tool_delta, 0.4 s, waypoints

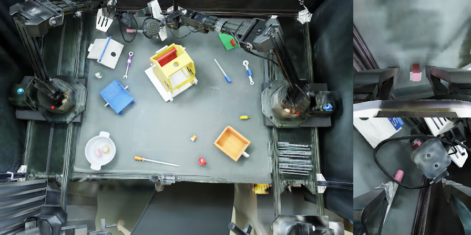R -150 966 590, -88 46 13, -25 -68 69, 62. L -322 1048 634, -26 96 7, -25 0 -97, 39. Camera 1064, 1 98 19, 100 -1 0

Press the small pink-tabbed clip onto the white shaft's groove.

R501504497500500500501 L497506505498499501461
